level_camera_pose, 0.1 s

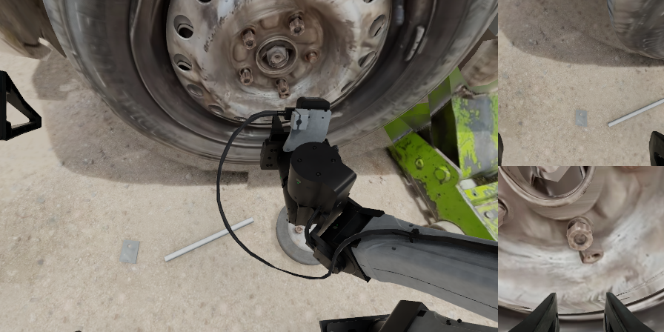R 78 360 310, -9 10 99, 99 8 8, 32. L -298 244 198, -1 88 48, 100 -1 5, 98. Camera 699, 3 86 51, 100 -4 0
R519590327491510599599508508032 L426561300499588548600499505098

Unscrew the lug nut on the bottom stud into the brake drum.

R519584331491501600599514509033
